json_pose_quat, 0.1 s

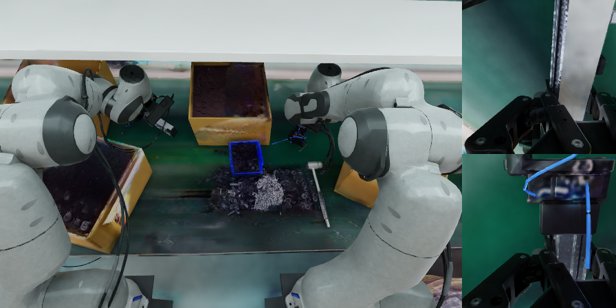R 633 -349 60, 11 -5 -99, 57 82 2, 33. L 687 307 59, 30 16 -94, -80 58 -15, 33. Camera -8 -11 942, 50 -4 -87, -2 -100 3
{"right": {"position": [0.633, -0.349, 0.060], "rotation": [0.059, 0.299, 0.952, -0.006], "gripper": 0.033}, "left": {"position": [0.687, 0.307, 0.059], "rotation": [0.172, -0.460, 0.871, 0.002], "gripper": 0.033}}

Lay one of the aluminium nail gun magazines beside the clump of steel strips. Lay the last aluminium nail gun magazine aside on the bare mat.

{"right": {"gripper": 0.000}, "left": {"position": [0.685, 0.308, 0.061], "rotation": [0.171, -0.461, 0.871, 0.000], "gripper": 0.000}}
